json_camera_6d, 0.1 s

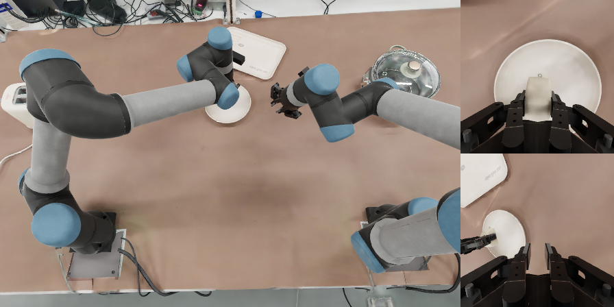R 163 -162 946, -23 7 97, 63 77 9, 22. L -21 -252 1116, 4 37 93, 83 50 -23, 31. Camera 1022, -4 -37 -93
{"right": {"position": [0.163, -0.162, 0.946], "rotation": [0.742, -0.635, 0.216, 0.631, 0.770, 0.093], "gripper": 0.022}, "left": {"position": [-0.021, -0.252, 1.116], "rotation": [0.551, -0.784, 0.287, 0.834, 0.501, -0.232], "gripper": 0.031}}

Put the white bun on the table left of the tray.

{"right": {"position": [0.162, -0.162, 0.946], "rotation": [0.742, -0.634, 0.217, 0.631, 0.770, 0.093], "gripper": 0.022}, "left": {"position": [-0.020, -0.254, 1.114], "rotation": [0.551, -0.785, 0.284, 0.834, 0.501, -0.233], "gripper": 0.031}}
